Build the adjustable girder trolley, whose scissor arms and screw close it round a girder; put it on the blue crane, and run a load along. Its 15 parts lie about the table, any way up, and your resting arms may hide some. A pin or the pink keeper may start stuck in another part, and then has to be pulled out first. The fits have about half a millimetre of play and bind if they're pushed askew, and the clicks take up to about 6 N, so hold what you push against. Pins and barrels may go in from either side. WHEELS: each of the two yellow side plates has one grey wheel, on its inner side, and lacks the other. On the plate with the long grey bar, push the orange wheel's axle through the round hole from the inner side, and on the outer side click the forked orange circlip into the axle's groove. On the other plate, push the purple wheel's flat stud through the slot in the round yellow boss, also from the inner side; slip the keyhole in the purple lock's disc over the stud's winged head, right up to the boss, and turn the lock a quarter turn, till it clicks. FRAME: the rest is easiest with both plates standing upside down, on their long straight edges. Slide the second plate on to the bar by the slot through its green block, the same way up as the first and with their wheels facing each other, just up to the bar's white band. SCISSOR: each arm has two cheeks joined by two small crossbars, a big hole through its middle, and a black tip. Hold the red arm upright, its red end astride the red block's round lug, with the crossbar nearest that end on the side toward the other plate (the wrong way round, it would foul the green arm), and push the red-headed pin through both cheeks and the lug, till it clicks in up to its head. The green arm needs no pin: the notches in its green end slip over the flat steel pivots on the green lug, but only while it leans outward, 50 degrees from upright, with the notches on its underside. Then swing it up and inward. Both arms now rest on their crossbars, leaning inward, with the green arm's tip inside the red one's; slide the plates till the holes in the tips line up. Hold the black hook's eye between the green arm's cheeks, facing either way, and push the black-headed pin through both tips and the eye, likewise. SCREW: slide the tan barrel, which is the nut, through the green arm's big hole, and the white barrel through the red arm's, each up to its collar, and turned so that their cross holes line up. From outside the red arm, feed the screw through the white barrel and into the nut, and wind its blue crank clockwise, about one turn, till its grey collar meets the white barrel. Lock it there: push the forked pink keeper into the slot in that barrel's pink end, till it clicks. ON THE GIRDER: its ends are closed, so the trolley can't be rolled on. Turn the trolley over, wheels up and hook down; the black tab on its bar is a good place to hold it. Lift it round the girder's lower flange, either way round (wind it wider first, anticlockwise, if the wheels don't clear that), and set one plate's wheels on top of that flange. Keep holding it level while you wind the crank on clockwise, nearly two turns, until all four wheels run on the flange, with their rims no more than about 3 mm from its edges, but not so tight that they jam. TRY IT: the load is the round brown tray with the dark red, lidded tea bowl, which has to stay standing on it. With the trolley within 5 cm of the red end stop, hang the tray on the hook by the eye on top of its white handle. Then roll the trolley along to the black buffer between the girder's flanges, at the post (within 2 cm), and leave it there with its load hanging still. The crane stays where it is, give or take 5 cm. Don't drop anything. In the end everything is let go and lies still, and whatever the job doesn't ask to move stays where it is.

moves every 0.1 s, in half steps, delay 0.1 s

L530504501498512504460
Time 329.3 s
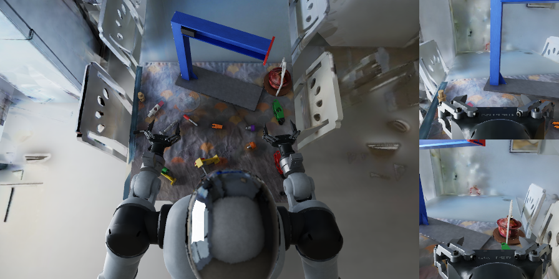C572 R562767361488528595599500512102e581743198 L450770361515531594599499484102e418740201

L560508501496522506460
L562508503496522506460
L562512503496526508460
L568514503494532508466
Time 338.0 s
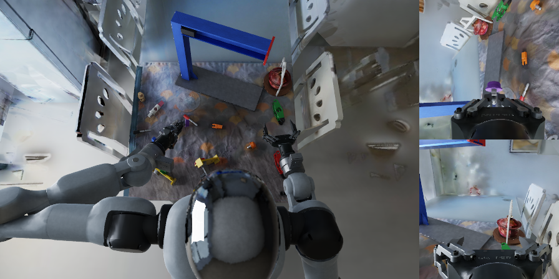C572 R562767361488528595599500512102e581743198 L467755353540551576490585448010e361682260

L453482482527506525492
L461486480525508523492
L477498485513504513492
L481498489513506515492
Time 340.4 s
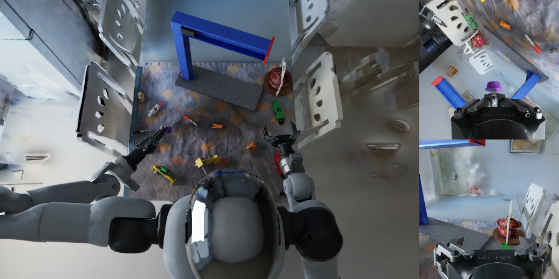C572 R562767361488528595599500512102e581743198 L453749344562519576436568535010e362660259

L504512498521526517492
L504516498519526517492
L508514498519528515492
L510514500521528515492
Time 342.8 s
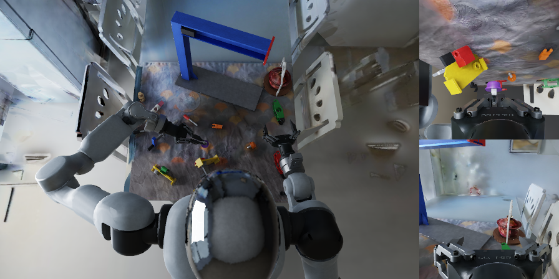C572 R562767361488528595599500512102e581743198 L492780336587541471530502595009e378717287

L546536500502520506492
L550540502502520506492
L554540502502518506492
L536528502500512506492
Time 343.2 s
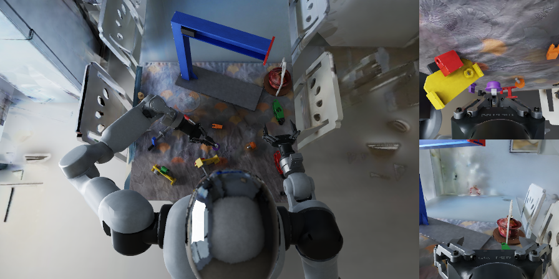C572 R562767361488528595599500512102e581743198 L503788335579545459545502589009e389724298

L528522503500508504492e528488543
L526524503500508504492e526484543
L526522501500508504492
L522518499
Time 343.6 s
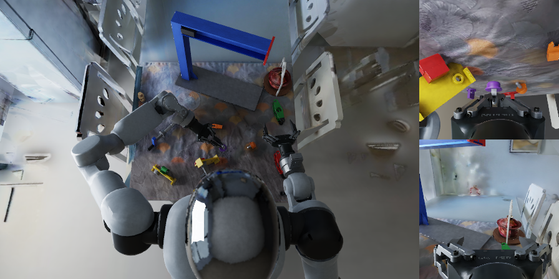C572 R562767361488528595599500512102e581743198 L510792336575547454551503586010e396724306

L516516499500504502492
L512514501e515484527
L512510501500504502492e511478530
L508512502
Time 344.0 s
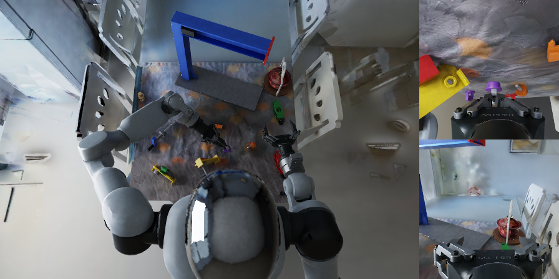C572 R562767361488528595599500512102e581743198 L514795336574548452553503585010e400724310

L512508499500504502492
L510510500
L508506502
L502504500e503486512
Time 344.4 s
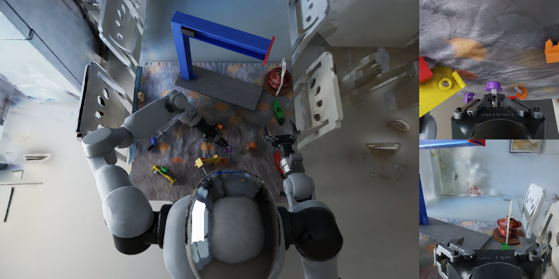C572 R562767361488528595599500512102e581743198 L516797336572549451555504584010e403723313

Le501486512
hold
hold
hold
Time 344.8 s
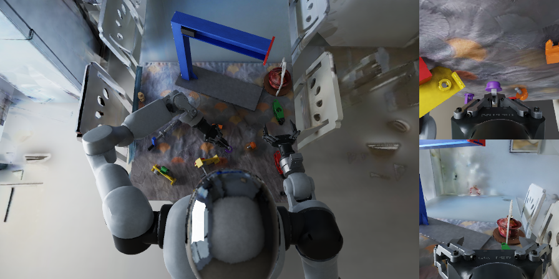C572 R562767361488528595599500512102e581743198 L516797335572549450555504584010e403722314

hold
L500506502
L500512500502498498492
L500512500
L498514496
L500516498500498498492
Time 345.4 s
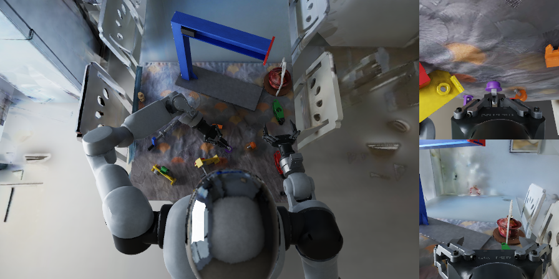C572 R562767361488528595599500512102e581743198 L516799336573549452554503584010e403722314

L502514496
L500508496e500492506
Le500490508
hold
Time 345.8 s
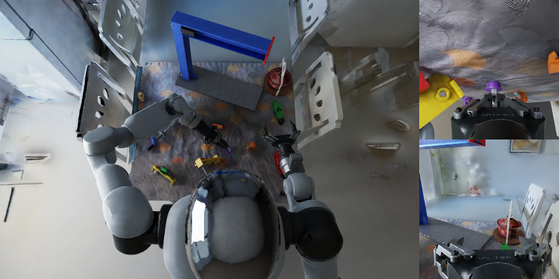C572 R562767361488528595599500512102e581743198 L516800336574548452553502585010e403723314

hold
hold
L500502500500500500518
L500502500500500500518
L500500498500500500515
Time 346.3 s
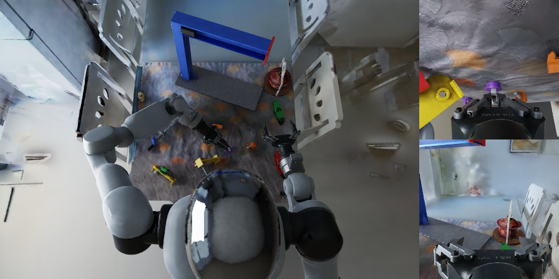C572 R562767361488528595599500512102e581743198 L516800336574548452553502585017e403722314

L500500498500500500505
hold
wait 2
L488494507
L479486513
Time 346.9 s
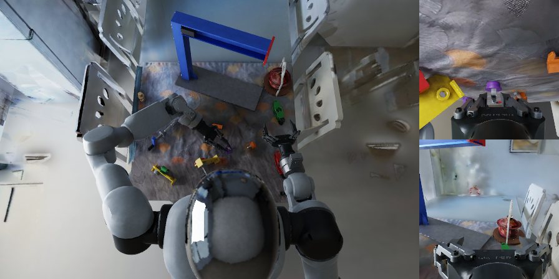C572 R562767361488528595599500512102e581743198 L516800336574548452553502585026e403722314

L479482517
L485484517
L487488513
L489488513
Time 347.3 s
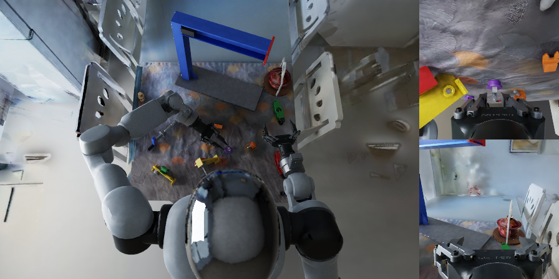C572 R562767361488528595599500512102e581743198 L512798338574548452553503585026e401720314

L489490513
L490490510e496482508
L488490511e496480510
L490494508
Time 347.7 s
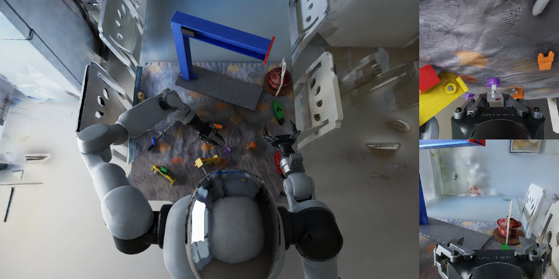C572 R562767361488528595599500512102e581743198 L510796339574548452553502585026e400718315

L494498504
hold
hold
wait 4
L475488489502502504519
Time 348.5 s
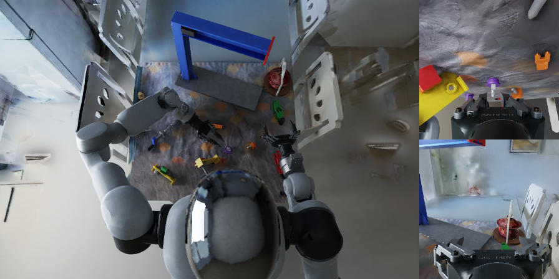C572 R562767361488528595599500512102e581743198 L509795340574548452553502585026e399716315

L449478478506502508519
L445474476506502508513
L451472470506502508500
L447474468508502510500
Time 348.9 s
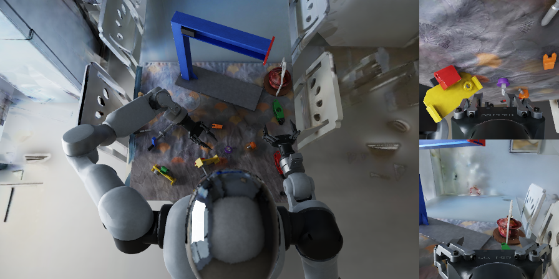C572 R562767361488528595599500512102e581743198 L499792337571553454553502585044e390711311

L447476470508504510500
L449478468508504510500
L445480468509504512500
L445482472509502512500
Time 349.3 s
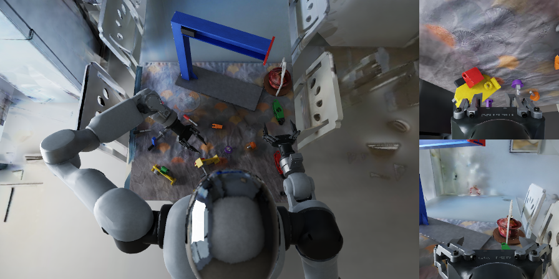C572 R562767361488528595599500512102e581743198 L486788332566562457554501584044e380703303

L447480470509504512500e464454466
L443482469509504512500e464452462
L447484472509502512500
L445488470509502512500
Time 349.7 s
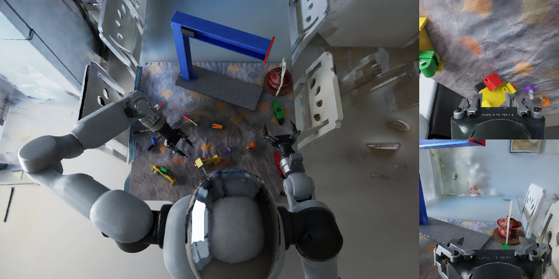C572 R562767361488528595599500512102e581743198 L473785327559570460555501583044e373694295

L443486469511504512500
L445488470509504512500
L445488470509504512500
L443490471509502512500
